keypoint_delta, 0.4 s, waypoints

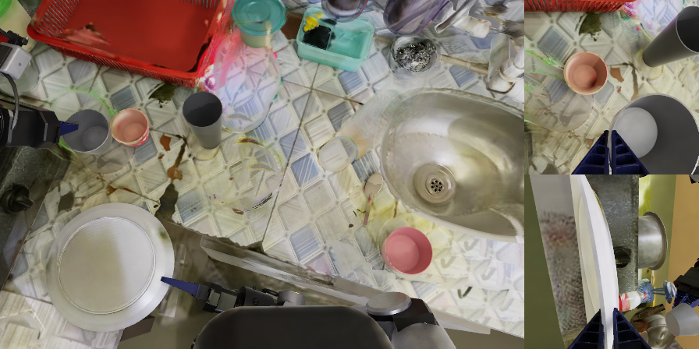R -173 848 35, -93 -29 24, 28 -96 -7, 9. L -299 624 277, 38 83 41, 90 -25 -35, 4. Camera 859, 3 95 30, 100 -3 0

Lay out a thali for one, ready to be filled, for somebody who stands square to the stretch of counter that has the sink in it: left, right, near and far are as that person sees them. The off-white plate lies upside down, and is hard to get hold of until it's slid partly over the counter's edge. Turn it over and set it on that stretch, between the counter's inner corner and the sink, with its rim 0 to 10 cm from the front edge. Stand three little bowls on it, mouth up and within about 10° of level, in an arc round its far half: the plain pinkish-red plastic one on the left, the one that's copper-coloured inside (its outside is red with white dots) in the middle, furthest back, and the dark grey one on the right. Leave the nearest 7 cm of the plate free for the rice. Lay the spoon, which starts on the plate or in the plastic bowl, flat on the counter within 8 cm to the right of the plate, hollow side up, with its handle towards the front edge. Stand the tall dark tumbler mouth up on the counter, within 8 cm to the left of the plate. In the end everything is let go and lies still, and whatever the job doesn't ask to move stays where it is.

R501455503511460500511480502 L500500500496501501504498498
